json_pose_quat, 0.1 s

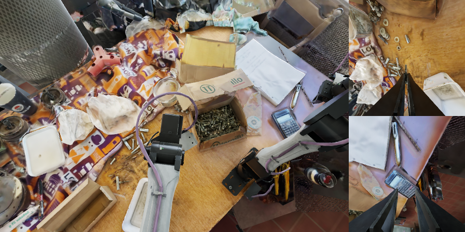R -21 -593 142, 2 -4 -100, -95 -31 0, 33. L 258 -60 138, 24 -12 -96, -93 25 -26, 4. Camera 146 3 794, 25 -24 -94, -69 -72 0
{"right": {"position": [-0.021, -0.593, 0.142], "rotation": [0.012, 0.808, -0.589, 0.019], "gripper": 0.033}, "left": {"position": [0.258, -0.060, 0.138], "rotation": [0.060, -0.600, 0.789, -0.120], "gripper": 0.004}}

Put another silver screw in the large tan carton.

{"right": {"rotation": [0.011, 0.808, -0.589, 0.018], "gripper": 0.034}, "left": {"position": [0.227, -0.135, 0.148], "rotation": [0.096, -0.583, 0.793, -0.153], "gripper": 0.000}}
